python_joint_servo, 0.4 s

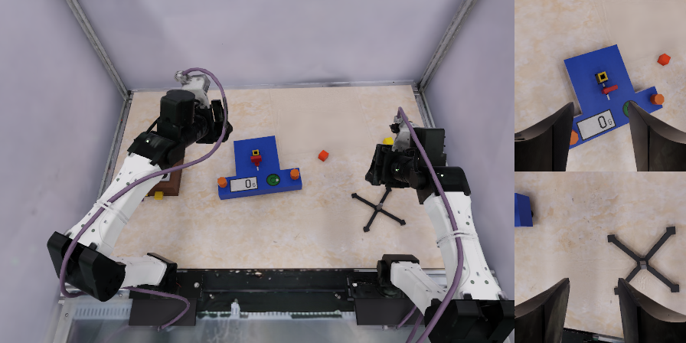R joints -1 54 56 -51 -11 5, 244 -276 202, 62 19 -76, 3 -98 -21, 45. L joints -24 73 73 -30 1 -19, 352 139 287, 78 -36 -51, -24 -93 29, 53. Camera -169 10 967, 49 4 -87, 0 -100 -4
right.servo_j([-0.023, 0.946, 0.970, -0.890, -0.194, 0.089])
right.gripper.move(0.045)
left.servo_j([-0.422, 1.280, 1.275, -0.515, 0.013, -0.327])
left.gripper.move(0.053)

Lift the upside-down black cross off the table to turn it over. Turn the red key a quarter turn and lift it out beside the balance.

right.servo_j([-0.069, 1.173, 1.030, -1.021, -0.154, -0.112])
right.gripper.move(0.044)
left.servo_j([-0.488, 1.653, 1.672, -0.933, -0.067, -0.471])
left.gripper.move(0.052)
